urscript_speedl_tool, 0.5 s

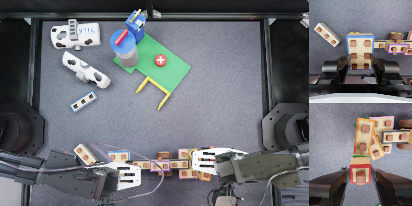R 168 701 -69, -1 100 1, -100 -1 3, 31. L -105 689 -105, 1 100 -2, 100 -1 3, 45. Camera 844, 0 99 12, 100 0 0

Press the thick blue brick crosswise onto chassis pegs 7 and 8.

speedl(in_tool([-0.001, 0.000, 0.000, 0.00, 0.00, 0.00]), a=5) # right
rq_move(255) # right
speedl(in_tool([-0.001, -0.002, 0.026, 0.00, 0.00, 0.00]), a=5) # left
rq_move(255) # left
